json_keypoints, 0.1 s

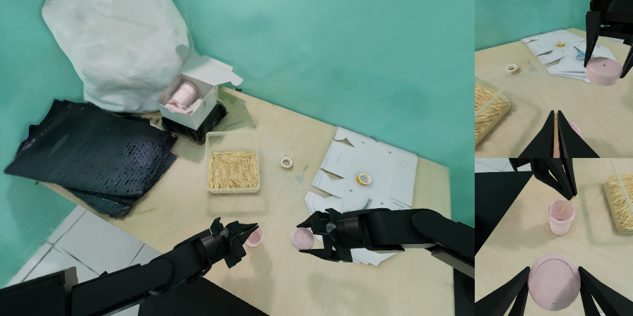R 301 -132 115, 3 70 -71, 100 -4 0, 52. L 327 -15 112, 46 -83 -31, -88 -48 -2, 4. Base. Camera 218 27 645, 50 0 -87, 0 -100 0
{"right": {"points": [297.7, -216.9, 200.5, 265.1, -131.0, 115.4, 337.0, -133.9, 115.3]}, "left": {"points": [272.2, 84.4, 149.0, 317.0, -21.1, 111.4, 337.7, -9.8, 111.8]}, "base": [0.0, 0.0, 0.000]}

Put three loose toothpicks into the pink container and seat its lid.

{"right": {"points": [297.7, -217.0, 200.6, 273.0, -131.5, 115.3, 329.4, -133.9, 115.3]}, "left": {"points": [271.4, 82.3, 143.3, 316.5, -23.2, 106.3, 336.0, -12.6, 106.6]}}
